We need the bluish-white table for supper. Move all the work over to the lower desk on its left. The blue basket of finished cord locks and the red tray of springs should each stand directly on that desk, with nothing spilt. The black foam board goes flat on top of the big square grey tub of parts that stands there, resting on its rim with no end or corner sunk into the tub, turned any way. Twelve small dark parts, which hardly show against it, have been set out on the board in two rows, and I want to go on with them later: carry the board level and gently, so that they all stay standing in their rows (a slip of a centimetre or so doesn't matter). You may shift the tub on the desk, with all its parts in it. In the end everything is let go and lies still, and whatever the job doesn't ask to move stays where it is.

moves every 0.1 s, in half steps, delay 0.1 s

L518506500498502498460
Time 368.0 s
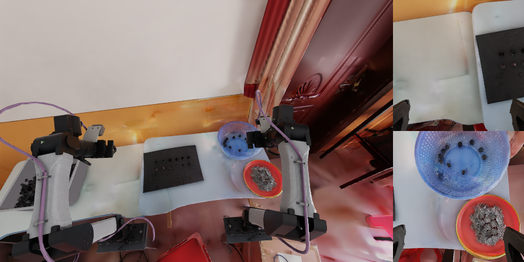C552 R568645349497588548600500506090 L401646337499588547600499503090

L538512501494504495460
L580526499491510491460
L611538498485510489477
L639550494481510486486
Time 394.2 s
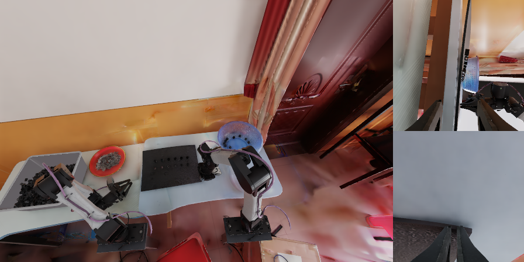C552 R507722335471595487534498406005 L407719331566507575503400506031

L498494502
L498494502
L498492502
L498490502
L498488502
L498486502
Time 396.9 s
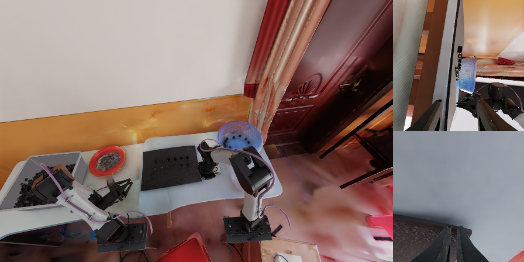C552 R507719338475596490533499406005 L408716330565508576500401510031

R502496544505512484500 L480498520509498513500
R505514537502512482500 L480498520509498513500
R507518531499512484500 L480498518509498513500
R501518536501512484500 L482496519511500515500
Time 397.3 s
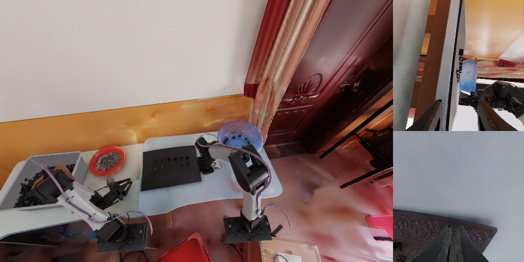C552 R508718344481598494529500404005 L408717331564509576501401511031

R498512528503508490500 L482494519511500515500
R498514522501506494500 L484496519509500515500
R496516518 L484496519509500515500
R494516518 L484496517509498515500
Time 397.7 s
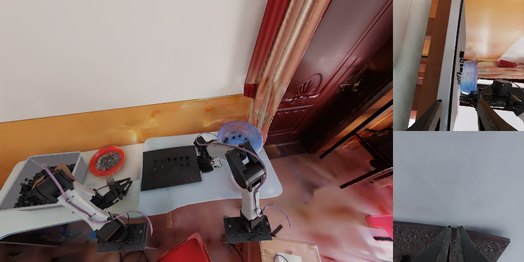C552 R508721347486599495527499404005 L408717332564509576501401511031

R493516515 L482500521509498517500
R492514517 L480500522511498517500
R490512517 L478502526510498519500
R490510517 L478506526508498519500
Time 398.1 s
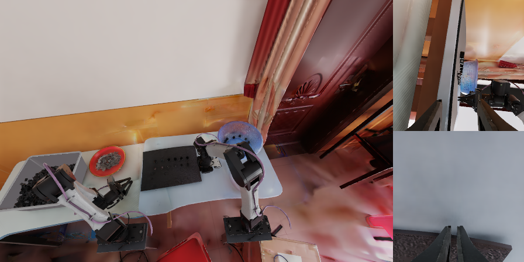C552 R509722346487599494527497404005 L408717332564509577501401510031

R490506517 L480508522507498517500
R490506517 L482508521507498517500
R491506515 L484506517507498515500
R493504513 L487504515505498514500
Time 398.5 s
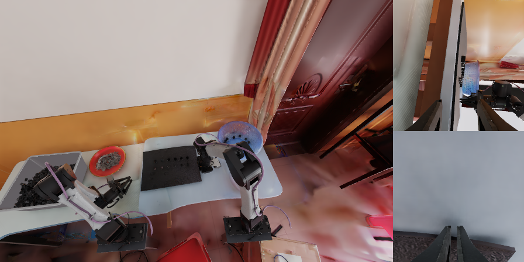C552 R508723347487599494527498404005 L407718334563509577503400509031

R495500510 L485502513505498512500
R497498506 L487502513505498512500
L487502511505498512500
L489502509505498512500
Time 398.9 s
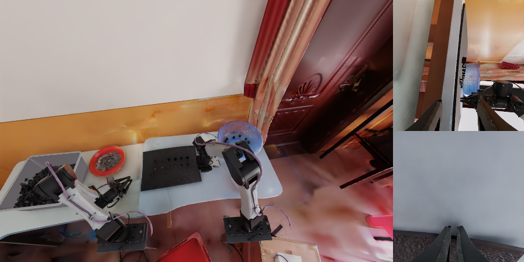C552 R507723349486599495526499403005 L406718335563510577505401509031

L491502507505500508500
L496500504503500506500
hold
hold
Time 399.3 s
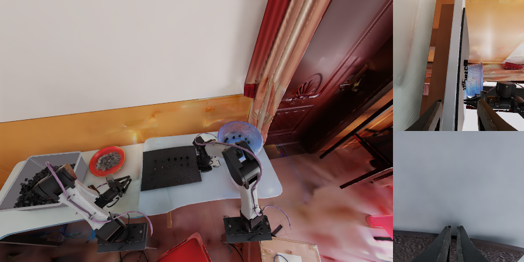C552 R507723349486599495526499403005 L405719336562511578507401508031

hold
hold
R500504500
R500506500
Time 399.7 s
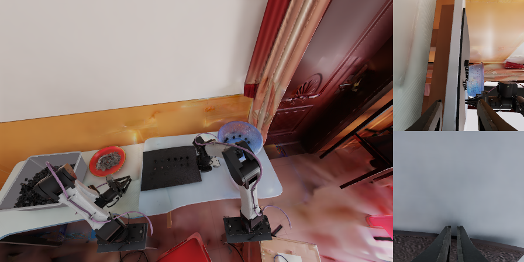C552 R507723349486599495526499403005 L405719336562511578509401507031

R498506500
R494504499
R490502499
R484502499
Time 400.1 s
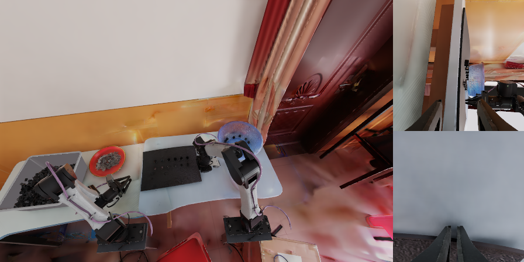C552 R507724349487599495526498403005 L405719335562511577509401507031

R478502498
R472502496
R466502493
R463502491
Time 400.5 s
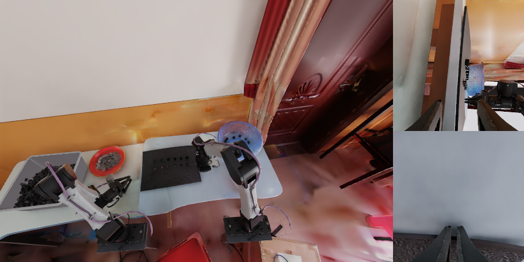C552 R506724349487599495524499403005 L405719335562511577509401508031

R461502489
R461502487
R465502487
R467502487
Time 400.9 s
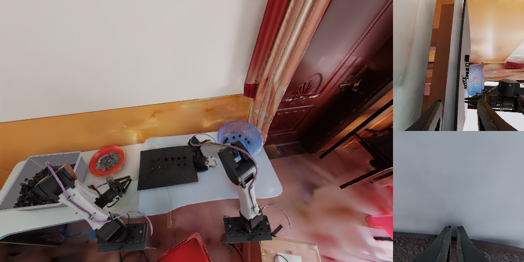C552 R501724349488599496525499403005 L405719335562511577509401508031

R473502488
R475502488
R481502486
R485500487
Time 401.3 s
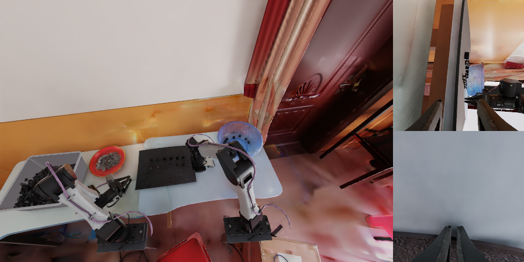C552 R499724349488599497524500403005 L405719335562511577509401507031

R495492490
R501484490
R507458493
R511430493
R530388499502498502500
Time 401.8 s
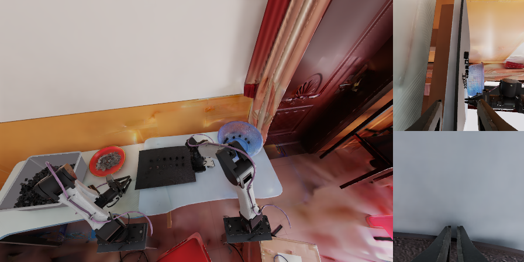C552 R500722348489599495524497403005 L405719335562511577509401507031

R550354506506500503500
R590352506510504499500
R622370501510504495500
R649400491511508489500
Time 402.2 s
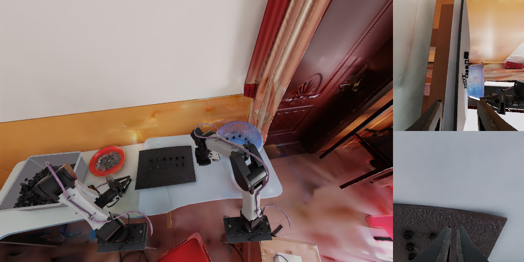C552 R507704352486599501520504402005 L405719335562511577509401507031

R660422484511508487500
R663440478513510485500
R660448482517512485500
R660454486521516486500
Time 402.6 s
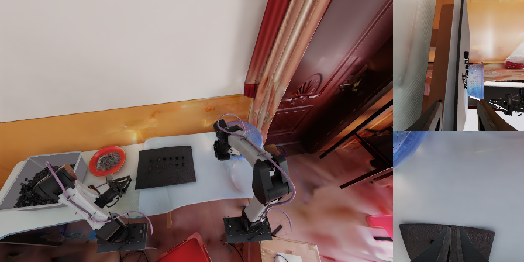C552 R533690354491599511509512401005 L405719335562511577509401507031

R657460492523518486500
R635480496521516488500
R610498506521512490500
R565520512517502493500
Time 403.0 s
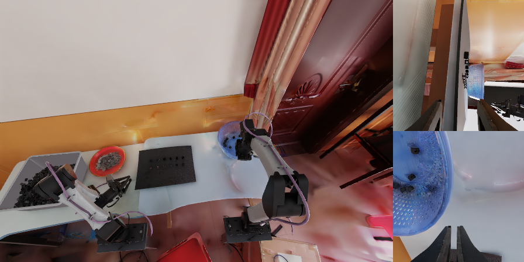C552 R561685353500597522493522403005 L405719335562511577509401507031

R533530517514496495500
R509518517512492497500
R501506514510494497500
R499500510508494499500
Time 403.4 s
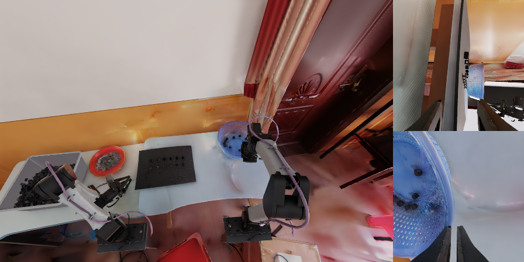C552 R565689354501597525492525403005 L405719335562511577509401507031

R499500506506494499500
R498502502504494498500
hold
hold
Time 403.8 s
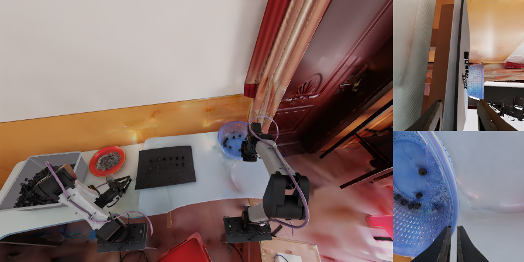C552 R565689355501596527493527404005 L405719335562511577509401508031

hold
R498494500
R498494500
R500494500
